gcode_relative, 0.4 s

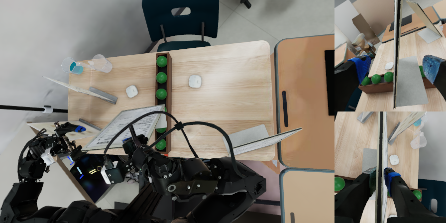R 229 23 415, 21 77 -61, 88 12 46, 6. L 231 196 369, 18 -98 -8, -88 -13 -46, 66. Camera 298 -203 850, 5 22 -97, 0 -97 -22

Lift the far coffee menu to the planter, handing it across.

T1 G91 G1 X-1.2 Y5.9 Z0.7 A0.0 B0.1 C-0.3 S0.0
T2 G91 G1 X8.4 Y-41.7 Z-1.8 A0.2 B0.8 C0.3 S56.1
